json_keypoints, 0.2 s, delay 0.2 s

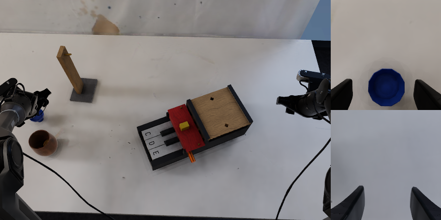R 388 -388 132, 28 -8 -96, -23 -97 2, 49. L 391 469 79, 31 37 -87, 77 -63 1, 68. Camera -7 6 875, 46 2 -89, 3 -100 0
{"right": {"points": [353.9, -378.1, 246.6, 395.8, -354.2, 131.4, 380.2, -421.6, 132.6]}, "left": {"points": [353.5, 424.2, 183.5, 425.2, 441.2, 79.0, 357.3, 497.1, 78.6]}}

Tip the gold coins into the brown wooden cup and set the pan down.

{"done": true}
